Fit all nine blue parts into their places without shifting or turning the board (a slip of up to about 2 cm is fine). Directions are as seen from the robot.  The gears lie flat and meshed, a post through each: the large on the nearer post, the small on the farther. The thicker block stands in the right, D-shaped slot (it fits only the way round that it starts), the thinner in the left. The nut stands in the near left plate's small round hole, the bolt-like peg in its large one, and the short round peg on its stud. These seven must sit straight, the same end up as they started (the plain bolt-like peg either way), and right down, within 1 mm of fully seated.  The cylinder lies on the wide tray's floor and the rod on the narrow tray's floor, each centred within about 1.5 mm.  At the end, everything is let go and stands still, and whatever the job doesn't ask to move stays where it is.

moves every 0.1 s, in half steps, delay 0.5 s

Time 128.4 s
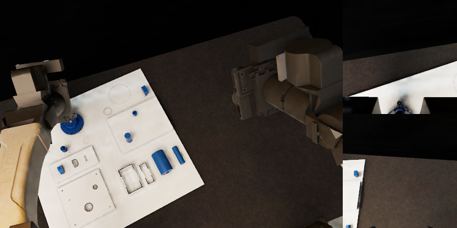C568 R542635319470567568591499541073 L432677324490577563599499517012

L500456507517496504490
L500458507514496503490
L498460508511496502490
L500460507510496501490
L500460504510496501490
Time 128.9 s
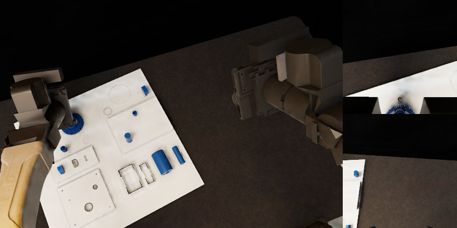C568 R542635319470567568591499541073 L432675323487570570599500517012

L500460504510496501490
L500464504508498502490
L500476504506498501490
L502494503
L503506501
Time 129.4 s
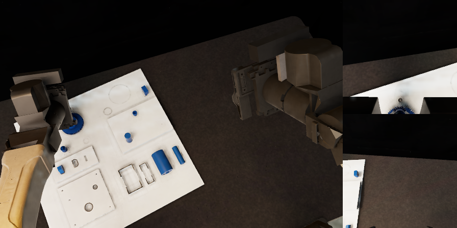C568 R542635319470567568591499541073 L432675323487568572598501518012

L504508500
L504508500
L503508501
L502508499
L500506500
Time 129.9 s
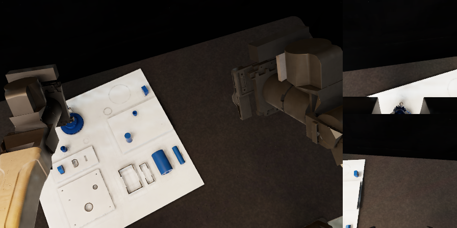C568 R542635319470567568591499541073 L432669324485565575598501520012

L500506500
L500506500
L500506500
L500506500
L500506500
L500506500
L500506500
L500506500
L500504500
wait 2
L501506502
L501514502497502499490
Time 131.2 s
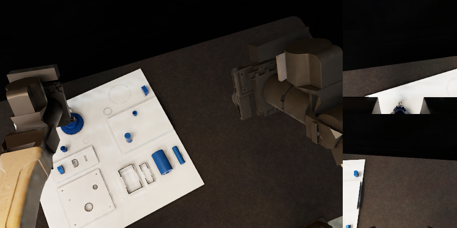C568 R542635319470567568591499541073 L432670324485565574598501519012

L501520502
L503522501496502498490
L503520501
L503516501497500499490
L503516501
L501512502
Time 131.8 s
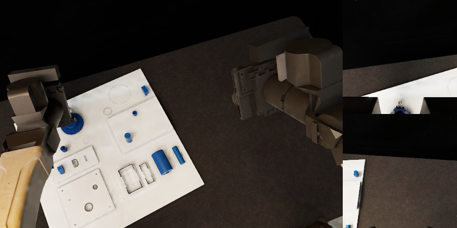C568 R542635319470567568591499541073 L432671324485566574598500519012

L501506502
hold
hold
hold
L500500507
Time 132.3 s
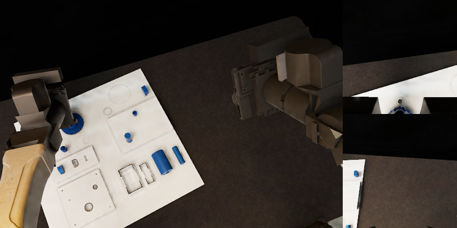C568 R542635319470567568591499541073 L432675323486568572598500519012

L497500514
L496500519
L495496522
L496494517
L499496510
L501502502
L501506497
L501510497
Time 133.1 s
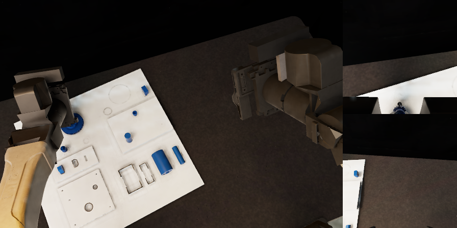C568 R542635319470567568591499541073 L432676326486568572598500519012

L501512497497500499490
L501514497
L501516497
L501516497496500500490
L499516498
L499516498
L499512498497500499490
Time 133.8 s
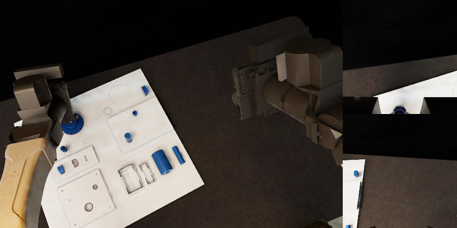C568 R542635319470567568591499541073 L432676327486568572598500519012

L501510497
L501514497494500499490
L500514500
L501516502
L502516496
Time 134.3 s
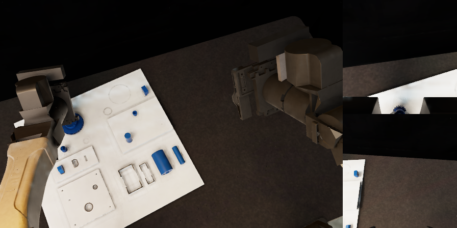C568 R542635319470567568591499541073 L432678327486569571598500519012

L503510493
L505514482491500496490
L506522472485500495490
L508528464475500495490
L507534455466500491490
L506536454457498489490
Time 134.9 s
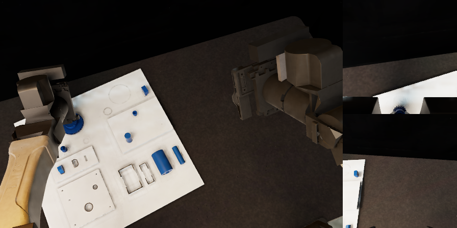C568 R542635319470567568591499541073 L432680328486569571598500519012

L505538452452494488490
L503530467457490489490
L500522478466486491490
L501516483475486495490
L507512481482490495490
L511512481488494496490
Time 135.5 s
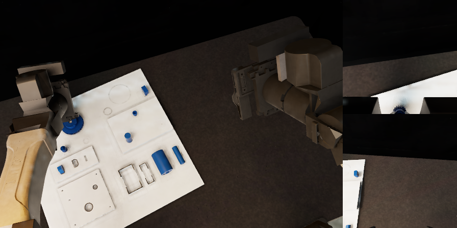C568 R542635319470567568591499541073 L432680328487576564598500519012

L511510484491508496490
L511512484491520496490
L504512483491526496490
L498512482491526496490
L498512482492522495490
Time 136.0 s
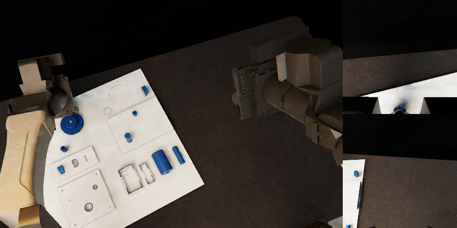C568 R542635319470567568591499541073 L431681328487583555597499525012

L501514483492512495490
L498516485492504495490
L499518484492496495490
L501522483492490495490
L504524483492490495490
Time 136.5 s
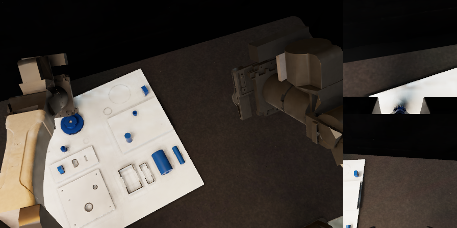C568 R542635319470567568591499541073 L432681328490583555599501515012

L507526481492490495490
L503526482492492495490
L503526482492494495490
L503522482491496496490
L503522482491498496490
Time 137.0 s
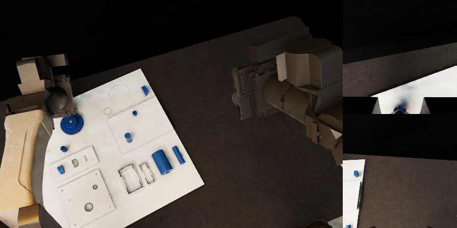C568 R542635319470567568591499541073 L432682328491583555599501516012

L503522482492498498490
L503522482492498498490
L503522482492498498490
L503520482492498498490
L503518482492500498490
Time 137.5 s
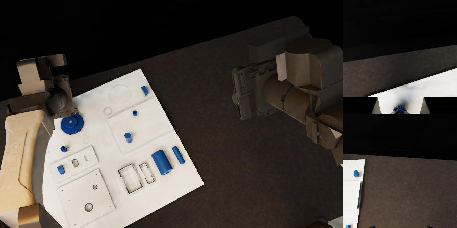C568 R542635319470567568591499541073 L431682328490583555598500518012

L503518482492500498490
L499508491494500499490
L497498499500500500490
L497498499500500500518
L497496499500500500518
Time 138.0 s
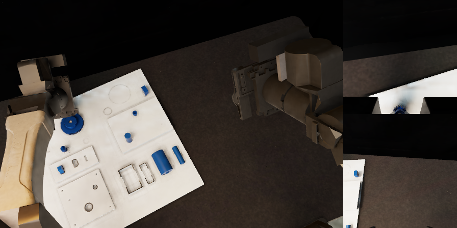C568 R542635319470567568591499541073 L431683328490583555598499519012

L497490499500500500518
L496480505504500502500
L495458510511500502500
L493440514517500504500
L497414521523496507500
L501388528530492509500
L523384533534484512500
L544384539539478513500
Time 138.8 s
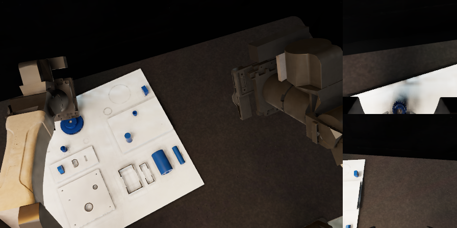C568 R542635319470567568591499541073 L432684326490585552598499519031

L569402541539476513500
L580418544538474511500
L567426542537474510500
L561428539538472507500
L558424539539470508500
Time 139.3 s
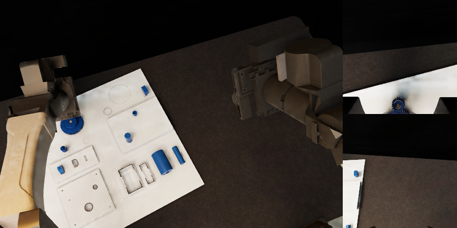C568 R542635319470567568591499541073 L434680326486583554597501524031

L555418541540470507500
L563416543540472507500
L572420542539474506500
L570426538538474504500
L573430544536478501500
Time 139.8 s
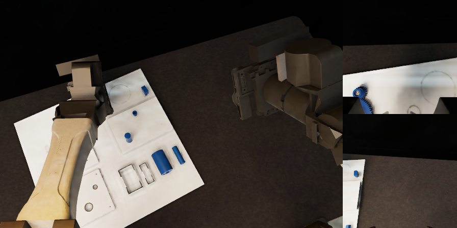C568 R542635319470567568591499541073 L452679327475579557594505534031

L571436547533482500500
L565446549531486499500
L545460537523490499500
L534476528516492499500
L527478528513496499500
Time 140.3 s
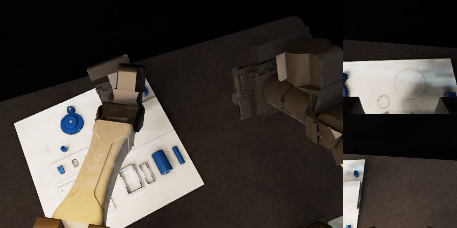C568 R542635319470567568591499541073 L468677329464571560588506546031

L527474530513498499500
L528472529515500498500
L527468528515500498500
L522466526515500498500
L518466529515500498500
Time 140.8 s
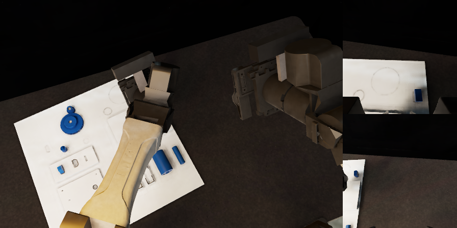C568 R542635319470567568591499541073 L480676332460566564586503551031

L518468529513500499500
L519470530513502499500
L523472528512502497500
L518470524512502497500
L513466525514502496500
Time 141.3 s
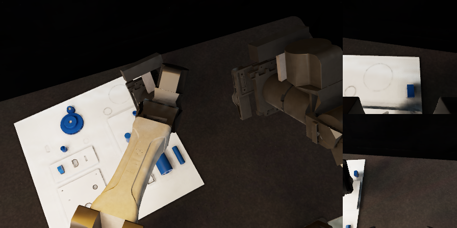C568 R542635319470567568591499541073 L483678333460565564586503551031

L509462525514500496500
L509462525514500496500
L509462525514500496500
L509462525514500496500
L508464523512500497500
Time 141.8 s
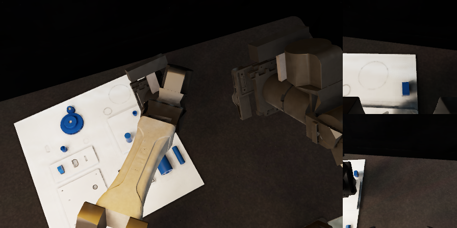C568 R542635319470567568591499541073 L485679333460566564587504550031

L507472519511500498500
L504482514509500499500
L502492506
L501496502
hold
hold
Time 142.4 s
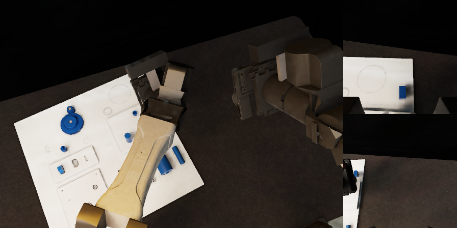C568 R542635319470567568591499541073 L486676335461564566587502550031

L498502497
L498502497
L498502497
L497502495
L498502497
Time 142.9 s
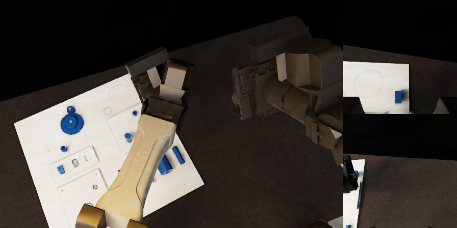C568 R542635319470567568591499541073 L487674337461562568587499550031

hold
L500494500
L500494500
L500494500
L500494500
L500494500
L500494500
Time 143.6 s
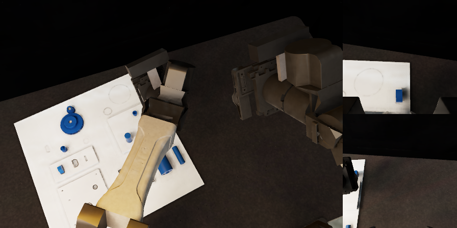C568 R542635319470567568591499541073 L487675337461562568587500550031

L500494500
L492500510
L485506521502496499500
L479512530
L479518535502494499500
L473536532500494500500
L470552524494494502500
L475552516494494502500
L482548516494496502500
L488542510494498502500
L489542512494498502500
L487546509494498502500
L485546507494498502500
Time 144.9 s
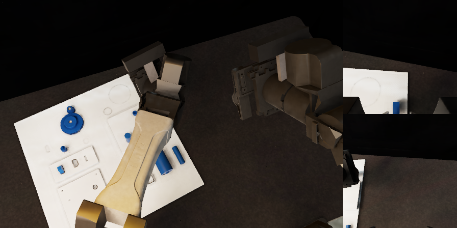C568 R542635319470567568591499541073 L485675342460560569585497552031

L485542507494498502500
L485538507494498502500
L487538506494498502500
L487536506494498502500
L487532506
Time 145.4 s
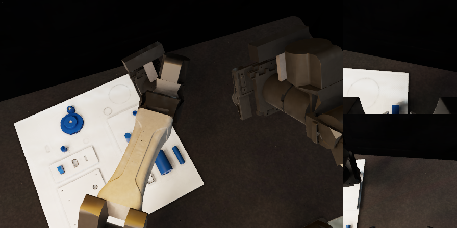C568 R542635319470567568591499541073 L485677343460560569585497552031

L488528503
L492520498
L497506499
hold
L504496500
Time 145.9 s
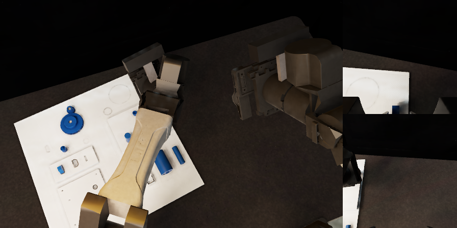C568 R542635319470567568591499541073 L484679344459561568585498553031

hold
L502504496
L502504496
L502504496
L503504498
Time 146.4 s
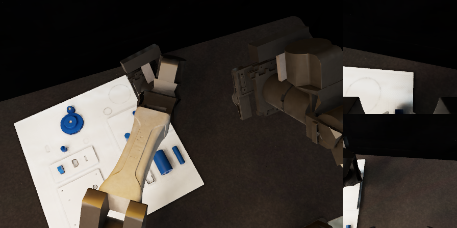C568 R542635319470567568591499541073 L482681344458561567584499554031

L502504499
L501504497
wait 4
L500502500500500500469
L500500500500500500469
L500486500502500499483
L501472502503500498491
L502446499510500496491
L502420499514500496491
L504394502518502495491
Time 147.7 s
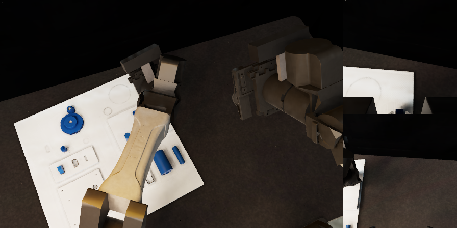C568 R542635319470567568591499541073 L482682344458562567584500554009

L505372508523502492491
L504368510527502490491
L503378505527504490491
L491406489521506489491
L482428479517506489491
L465446463514506489491
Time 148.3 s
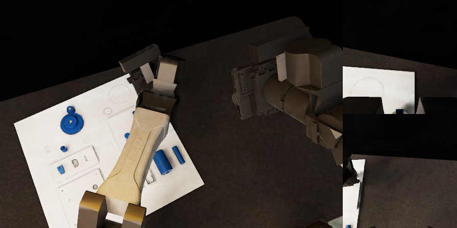C568 R542635319470567568591499541073 L482678343458561567585499553009

L450450456514506489491
L460444471515506490491
L463438476517506489491
L465438475519508488491
L471448469515508490491
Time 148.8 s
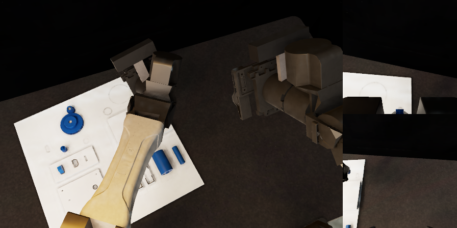C568 R542635319470567568591499541073 L481668339463559572586492551009

L463452464515506490491
L458452465515506490491
L466454469513506491491
L461454465513508491491
L460454464515508490491
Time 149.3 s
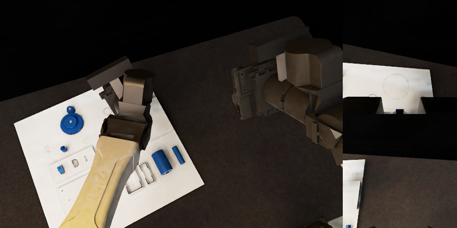C568 R542635319470567568591499541073 L470669326467563571586490549009

L466458465515508493491
L463458464515508493491
L462458463515508493491
L468460468513508494491
L460462464513508494491
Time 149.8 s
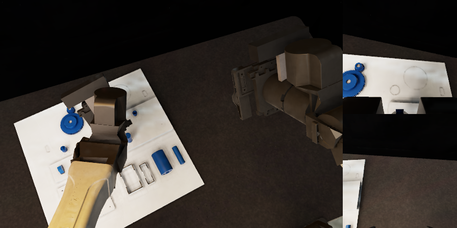C568 R542635319470567568591499541073 L462669316471564571587487548009

L459464462513508494491
L464468462510506494491
L459466462511504495491
L456468461511504495491
L459480462510504496491
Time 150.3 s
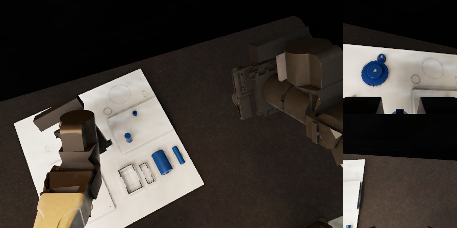C568 R542635319470567568591499541073 L453668305475566571587483546009

L464486470505502497491
L480500487503502498491
L491508496501504497491
L496508500
L494512506499502498491
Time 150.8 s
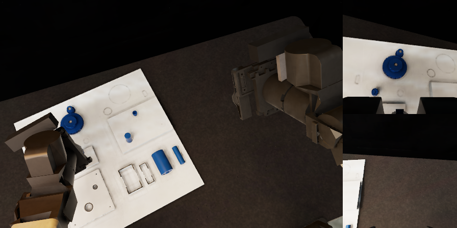C568 R542635319470567568591499541073 L442669294477567570586480547009

L494518506496500498491
L495518508
L494510509499500498491
L495502510
L493502512502500499491
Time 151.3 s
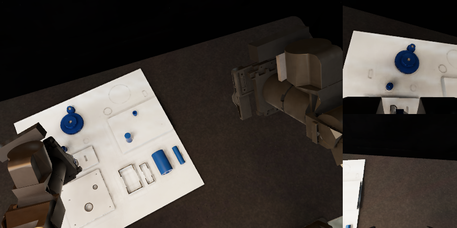C568 R542635319470567568591499541073 L440672291479570569586480547009

L493502512
L493502512502500499491
L494494513
L493488514
L493484514506500501491
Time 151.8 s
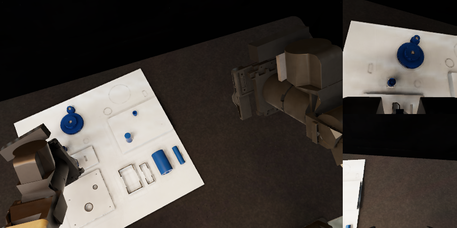C568 R542635319470567568591499541073 L440677290480574565586481547009

L493484514506500501491
L493484514506498501491
L493484514506498501491
L494484516507498500491
L494486513506498501491
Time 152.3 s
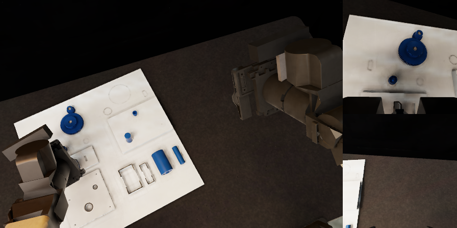C568 R542635319470567568591499541073 L440680290481575563586482548009

L496488509
L498492508
L499496506
L499496503
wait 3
L503506501499502498491
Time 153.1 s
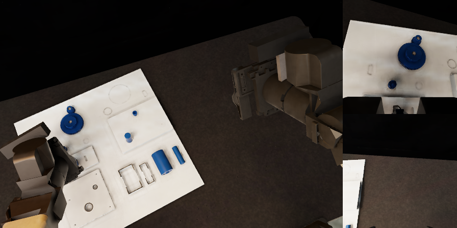C568 R542635319470567568591499541073 L439678291480574565586481548009

L506512501494502499491
L504516502494502499491
L503518501494502499491
L504518495493502500491
L506514494493502500491
L507514488492502498491
L506518480490500499491
L500522474488498500491
